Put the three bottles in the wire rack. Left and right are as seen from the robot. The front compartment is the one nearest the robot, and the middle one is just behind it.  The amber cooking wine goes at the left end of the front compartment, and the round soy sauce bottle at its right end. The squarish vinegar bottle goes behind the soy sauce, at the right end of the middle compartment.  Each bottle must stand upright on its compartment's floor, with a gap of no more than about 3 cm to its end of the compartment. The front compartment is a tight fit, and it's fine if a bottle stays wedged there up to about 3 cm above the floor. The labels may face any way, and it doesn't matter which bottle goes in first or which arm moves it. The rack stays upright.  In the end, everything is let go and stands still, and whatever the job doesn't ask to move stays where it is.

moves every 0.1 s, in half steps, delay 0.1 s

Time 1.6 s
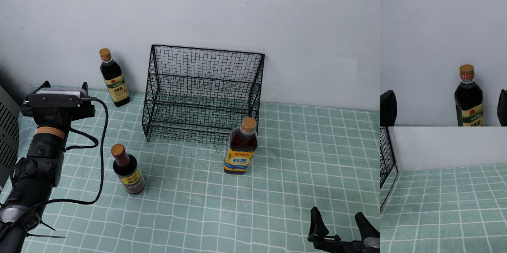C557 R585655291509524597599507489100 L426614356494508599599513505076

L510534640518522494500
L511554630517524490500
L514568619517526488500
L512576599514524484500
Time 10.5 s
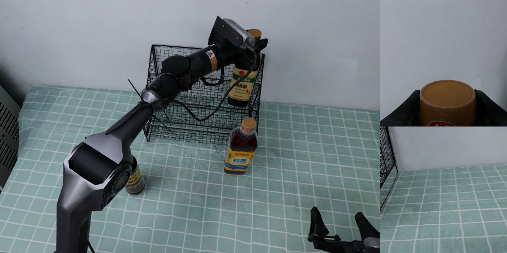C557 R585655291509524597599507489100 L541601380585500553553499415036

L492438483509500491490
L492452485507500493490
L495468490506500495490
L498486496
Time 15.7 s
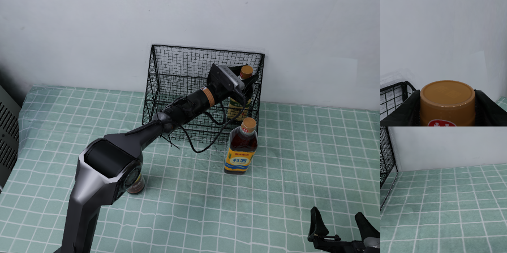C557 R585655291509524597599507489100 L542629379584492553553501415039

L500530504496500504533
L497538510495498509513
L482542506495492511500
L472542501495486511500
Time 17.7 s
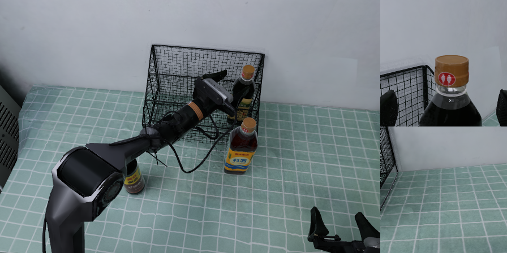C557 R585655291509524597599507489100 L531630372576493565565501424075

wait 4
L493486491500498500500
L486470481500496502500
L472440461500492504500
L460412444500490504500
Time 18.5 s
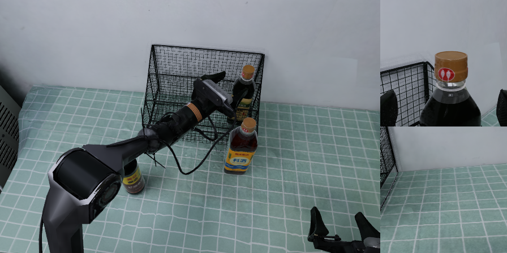C557 R585655291509524597599507489100 L529629370575496565566502425075

L452404424498490504500
L447410411496490504500
L460442404489494507500
L474470402481500510500
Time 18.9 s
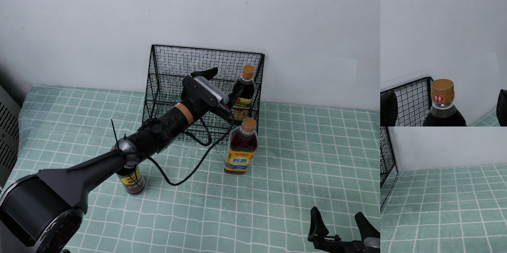C557 R585655291509524597599507489100 L522615358572499569569504428075

L496504406471504515500
L509526411464506520500
L518544422462504522500
L523554431460502524500
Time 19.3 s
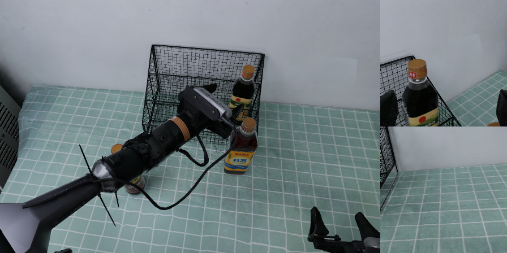C557 R585655291509524597599507489100 L521615342573516567568500426075

L527556445462496526500
L527552453464490524500
L527546465472482523500
L526546475476474525500
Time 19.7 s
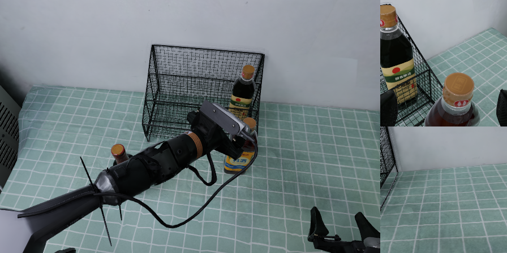C557 R585655291509524597599507489100 L525625332567540562569496428075

L519532488486468520500
L513516493491464515500
L506502497499468506500
L504492500502472504500
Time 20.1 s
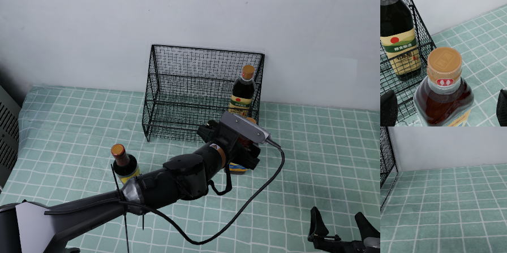C557 R585655291509524597599507489100 L529631329552553568580500439075

L500492502502482500500
L500492504502490500500
L500494504
L502494502
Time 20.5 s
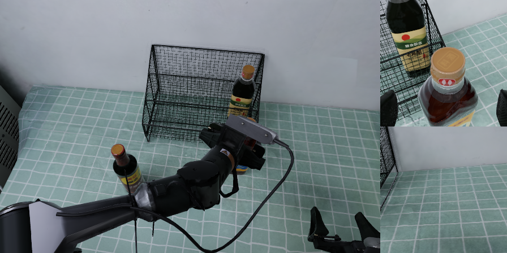C557 R585655291509524597599507489100 L529630329544553572585502447075

L502494502
L502494502
L502496502
hold
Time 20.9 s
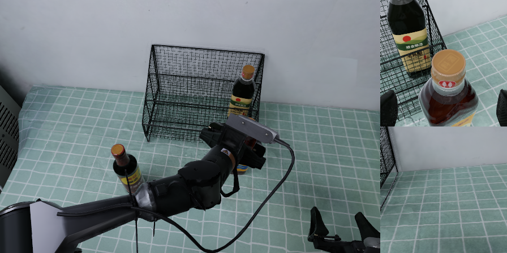C557 R585655291509524597599507489100 L529630329544552573585502447075

hold
hold
hold
L507506509
L514512519
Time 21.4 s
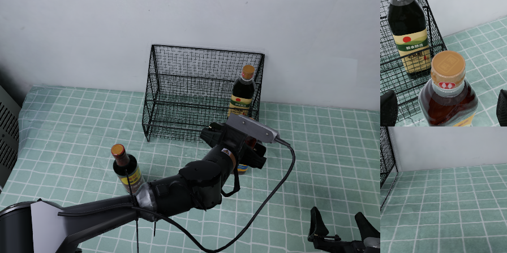C557 R585655291509524597599507489100 L529630329544552573585502448075

L522520534
L529526545
L531526549
L531524545
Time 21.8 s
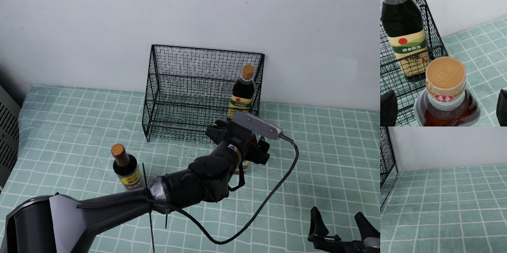C557 R585655291509524597599507489100 L533634334543553573585503448075

L524516536500502496484
L519510528500502496484
L512504517500502496492
L507500509
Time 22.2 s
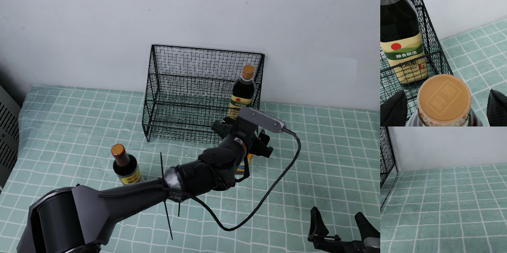C557 R585655291509524597599507489100 L536637339543553573585502448059

L503496506
L502496504
L502496504
L500498504
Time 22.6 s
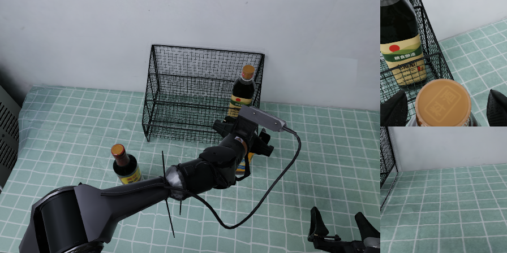C557 R585655291509524597599507489100 L537637340544553573585502448059

L500498502
L500498500500500500460
L500500500500500500460
L500500500500500500460
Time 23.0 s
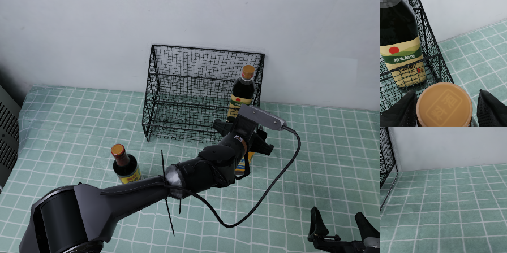C557 R585655291509524597599507489100 L537637340544552573585501447040

L500500498500500500466
L500500498500500500466
L500500498500500500466
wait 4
L500480500
L500462500
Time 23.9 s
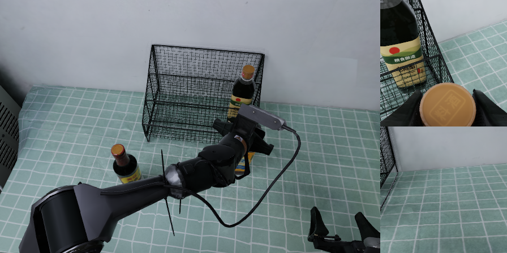C557 R585655291509524597599507489100 L537637340544552573585501448035

L496424500
L494388499
L474350497508504495490
L455316495511506491490
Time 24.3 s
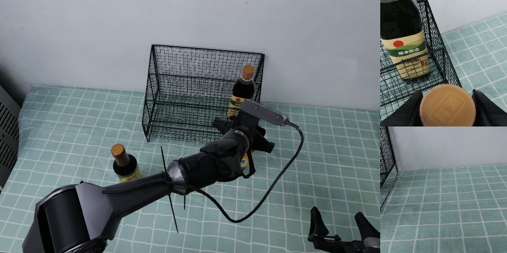C557 R585655291509524597599507489100 L536636340539560570586503450034

L425302492515508486490
L401300492518508484490
L379320500518508484490
L370340509518508484490
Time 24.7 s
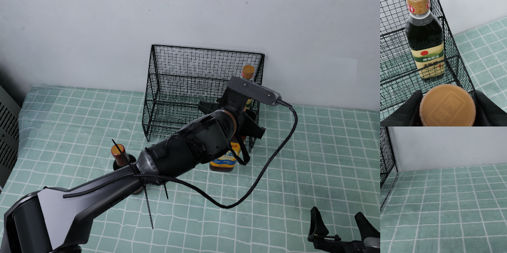C557 R585655291509524597599507489100 L524618339539562568586502448034

L370364529520508484490
L374380545521508486490
L386396564521508486490
L395406575523510486490
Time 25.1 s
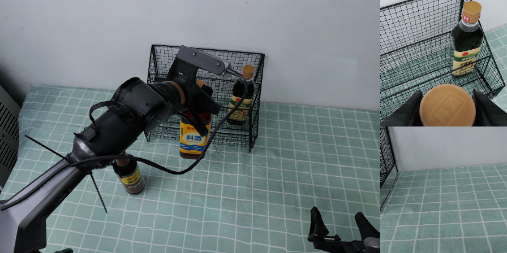C557 R585655291509524597599507489100 L502608346541563566585500448034

L413406575526508483490
L429408576528508483490
L446412566527504485490
L459416554527504485490
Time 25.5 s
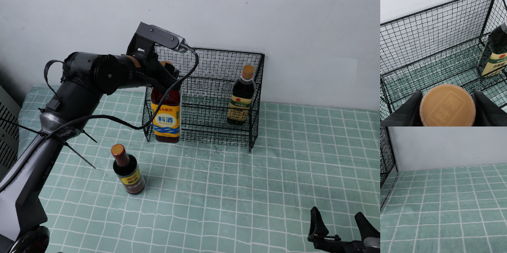C557 R585655291509524597599507489100 L485607359543563564583499445034

L473416535525502485490
L484414522525500485490
L495414509525500487490
L502414502525500487490
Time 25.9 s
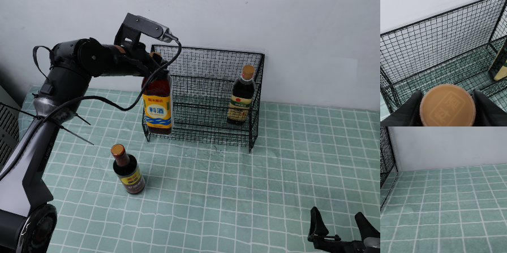C557 R585655291509524597599507489100 L480608365545563564583498444034

L504414500525500487490
L504414500525498487490
L504414500525498487490
L504414502525498487490
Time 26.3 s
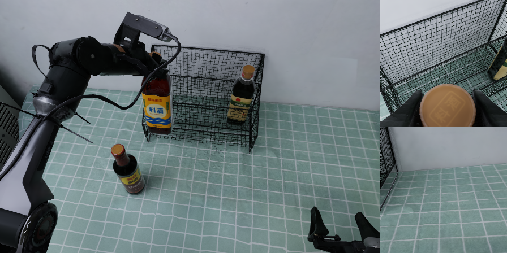C557 R585655291509524597599507489100 L480607365545563563582498443034

L502424500523498488490
L500442500519498490490
L498464498512498495490
L498484500
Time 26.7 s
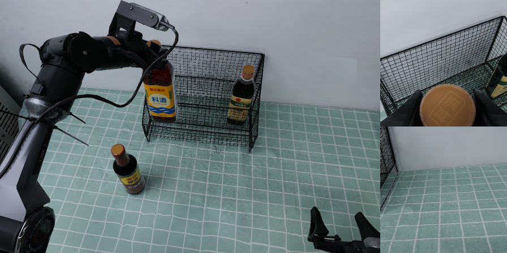C557 R585655291509524597599507489100 L481598365548554569583498444034

hold
L498504502
L498504502
hold
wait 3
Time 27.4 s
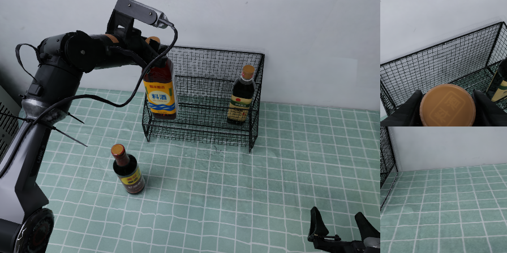C557 R585655291509524597599507489100 L481597365548553570583499444034

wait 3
L501506506
L499512510
L496522517500502502490
L492530523
L492538523498502502490
L496542519
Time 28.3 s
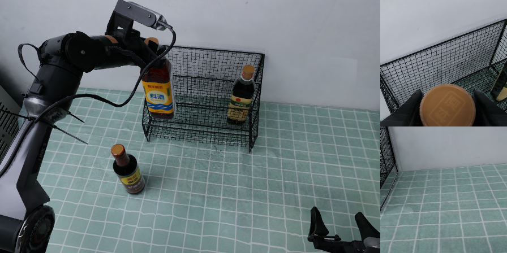C557 R585655291509524597599507489100 L479599368548553570582501443034

L499542510
L503542506
L504540502
L504536500
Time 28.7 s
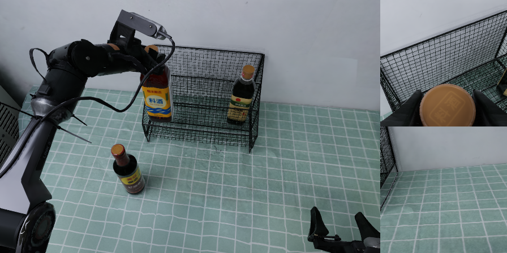C557 R585655291509524597599507489100 L478607370547555569582501443034

L504538498
L503540494
L503550494
L505558493
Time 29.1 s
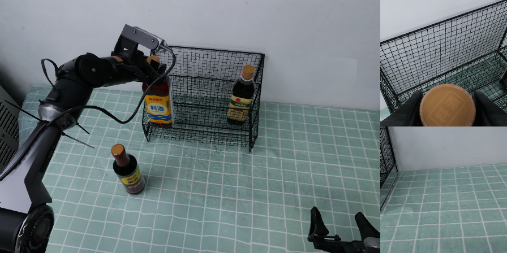C557 R585655291509524597599507489100 L478615370547555569582501443034

L505554493
L507544493
L507528493
L509518493
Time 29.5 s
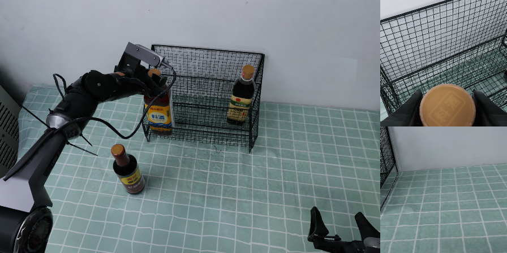C557 R585655291509524597599507489100 L478625369547555569583501444034

L509506493
L509502493
L507502493
L507502493
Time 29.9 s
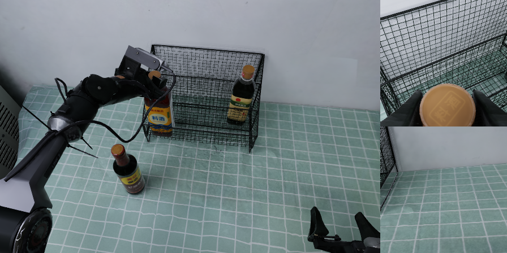C557 R585655291509524597599507489100 L478626369547554570583501444034

L507502493
L507502493
L507502493
L506502495
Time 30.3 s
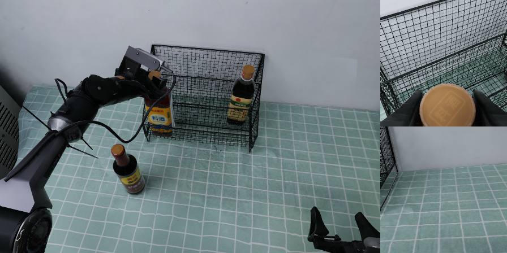C557 R585655291509524597599507489100 L478626369547554570582501443034

L506502495
L506500495
L504500496
L504500496
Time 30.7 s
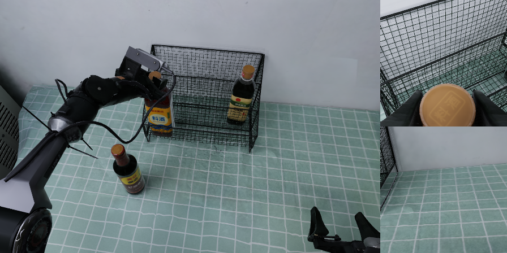C557 R585655291509524597599507489100 L478626369548554570582501443034

L504500496
L502500498
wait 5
L502508498
L502514498
L502514498498500500540
L500514500498500500540
L500518500496500500535
L500554500488502505515
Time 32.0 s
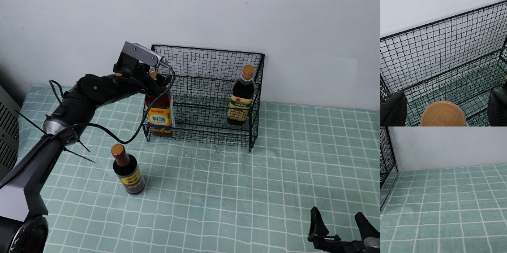C557 R585655291509524597599507489100 L479619369549547574583501444067

L493566491483500510500
L484560482483496512500
L472534463485488510500
L463510450487482507500
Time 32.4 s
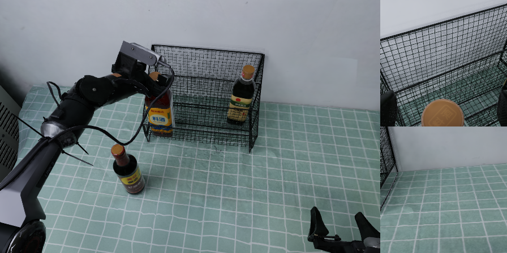C557 R585655291509524597599507489100 L478618367547547575585500447075

L463508454487482507500
L468518463487484507500
L480540480485492510500
L489554491483498510500
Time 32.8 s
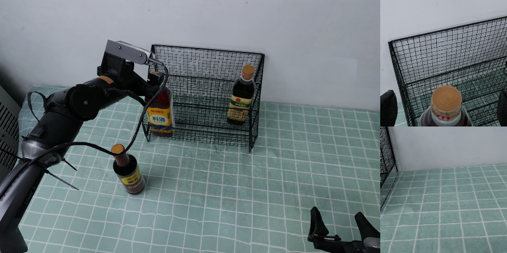C557 R585655291509524597599507489100 L473610360539545580590500456075

L496560496483502512500
L496560498485502510500
L496558498485502510500
L496558500485502512500
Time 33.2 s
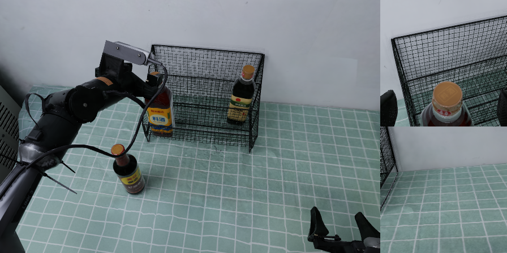C557 R585655291509524597599507489100 L472611359539547580590500456075

L496546500489502509500
L498534502491502507500
L500522502494500503500
L498510502
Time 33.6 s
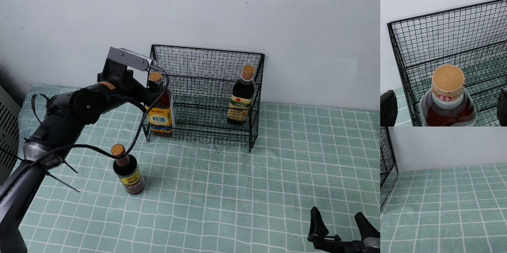C557 R585655291509524597599507489100 L472616359538552577590501456075

L498504502
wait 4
L506488483502502500500
L515478466502506500500
L527464431502510500500
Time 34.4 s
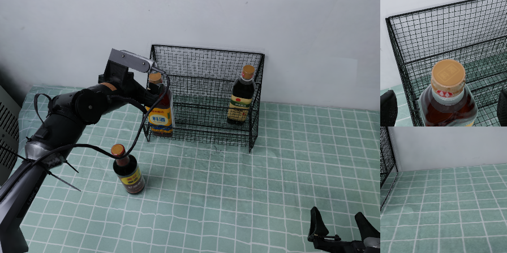C557 R585655291509524597599507489100 L472618358537553576589501455075

L536452400502514502500
L543462371500518504500
L545476355499520506500
L543504347493524511500
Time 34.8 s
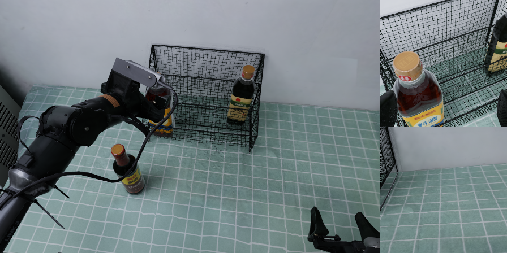C557 R585655291509524597599507489100 L479611342543553573585503447075

L539524347491526513500
L531548352492528517500
L526562357492530519500
L514570366496530522500
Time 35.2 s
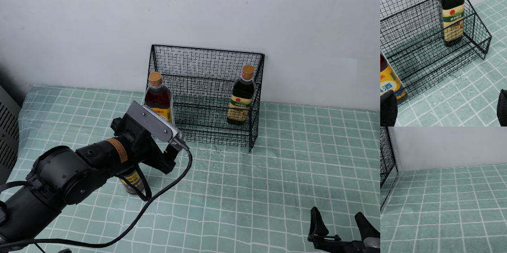C557 R585655291509524597599507489100 L487616316551560562574507433075

L507570375500532522500
L497562390510532517500
L490552404515532513500
L490538421521530504500
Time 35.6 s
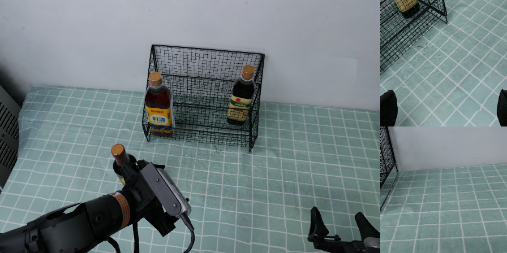C557 R585655291509524597599507489100 L490628294555566551556516419075

L491526433524530496500
L496514444525530485500
L501504452524530477500
L505494455519528472500
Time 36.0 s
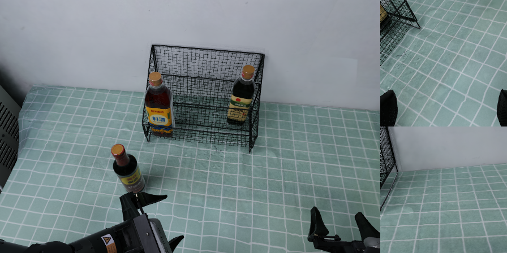C557 R585655291509524597599507489100 L489634281567558546538526411075

L510486457515528468500
L512480459510526465500
L514478460506528463500
L512474459502528464500
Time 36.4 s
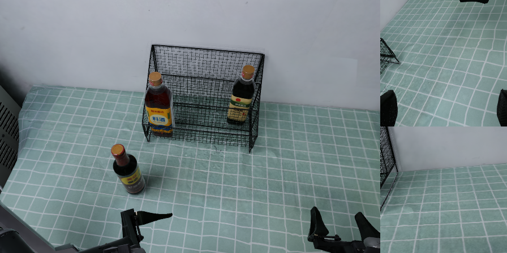C557 R585655291509524597599507489100 L492633271584542534524528407075

L510474457498528464500
L508472457497526466500
L504474461493522467500
L501476474493516473500
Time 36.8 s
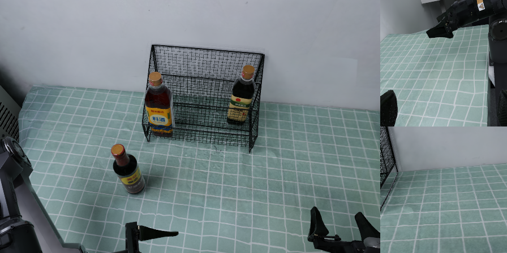C557 R585655291509524597599507489100 L494630262595526517511525404075

L500478482494512479500
L499484494495506486500
L498488502497500492500
L499492506497498494500
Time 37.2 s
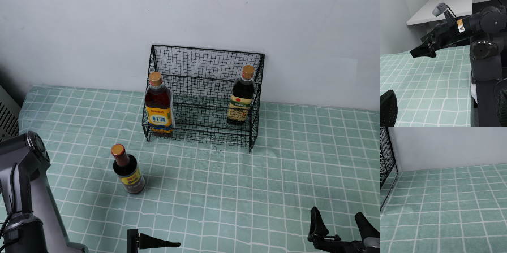C557 R585655291509524597599507489100 L494628258598518508505521402075

L499492508500496496500
L499492508
L499494508
L499494508
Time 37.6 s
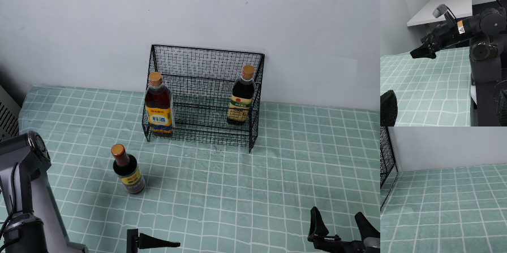C557 R585655291509524597599507489100 L494628258598517509505521402075

L498496504
hold
hold
hold
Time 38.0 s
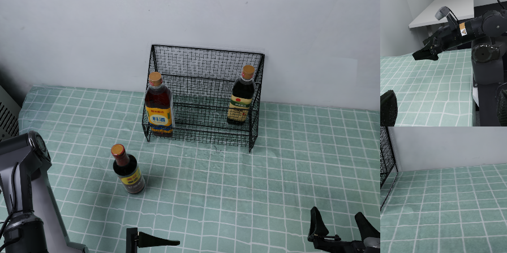C557 R585655291509524597599507489100 L494627258598516509506521402075

L497502512500494502500
L498504522501490506500
L496506541503480514500
L495510551502472520500
L491510553498470524500
